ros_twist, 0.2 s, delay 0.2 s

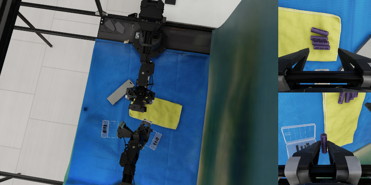R 59 -65 105, 22 39 -89, 15 89 42, 13. L -3 82 80, -2 -31 -95, -100 3 1, 65. Camera 25 -94 1302, -3 18 -98, 99 16 0

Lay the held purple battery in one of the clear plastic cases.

right_twist: {linear: {x: 0.002, y: 0.000, z: -0.070}, angular: {x: -0.04, y: 0.00, z: -0.03}}
right_gripper: {position: 0.006}
left_twist: {linear: {x: 0.002, y: 0.006, z: -0.006}, angular: {x: 0.02, y: -0.01, z: 0.01}}
left_gripper: {position: 0.067}
